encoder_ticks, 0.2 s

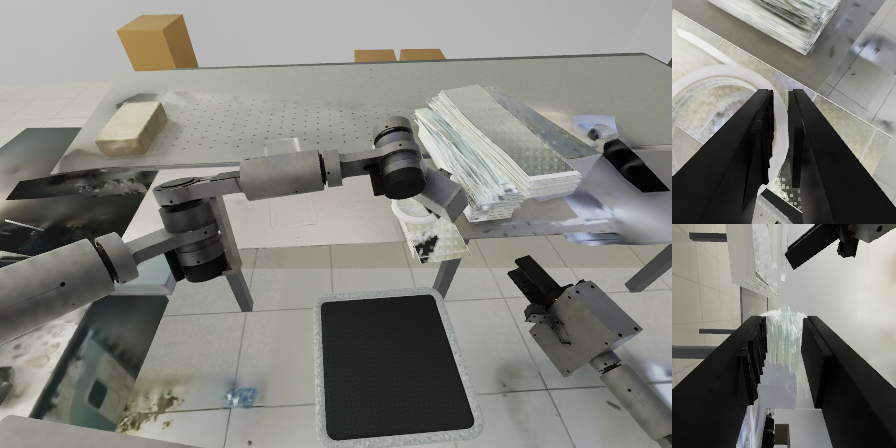R joints 83 -69 -100 -118 -60 15 -2, 507 -270 74, 90 43 0, 0 2 100, 26. L joints -1 104 -32 -47 -45 67 -39, 633 -124 92, 44 -39 -81, -66 -75 0, 10. Base. Head 8 46. Camera 126 8 549, 69 11 -72, 14 -99 -2
2991,1259,905,711,1366,2219,2023,26,2032,3236,1685,1513,1541,2810,1601,10,0,0,2048,2139,2570

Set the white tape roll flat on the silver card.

2988,1253,911,711,1368,2214,2019,25,2012,3232,1742,1530,1487,2779,1592,0,0,0,2048,2138,2570
